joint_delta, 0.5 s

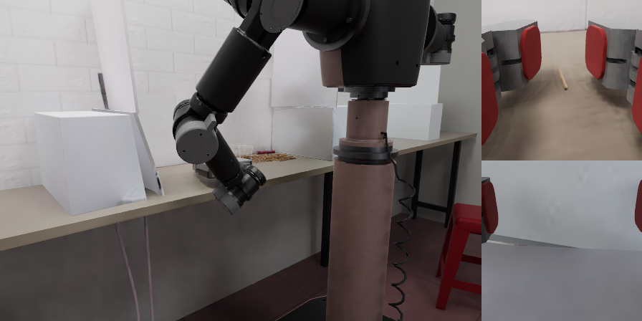R joints 1 117 -74 84 -47 -148 -113, 420 -416 311, 31 1 -95, -95 0 -31, 106. L joints 58 71 26 -62 65 75 -144, 534 168 31, 96 -25 -9, -25 -97 -2, 39. Camera -456 808 258, 76 -62 -19, -64 -77 0

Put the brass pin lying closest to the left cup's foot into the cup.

R496499498506498499495500 L500500500500500500500499
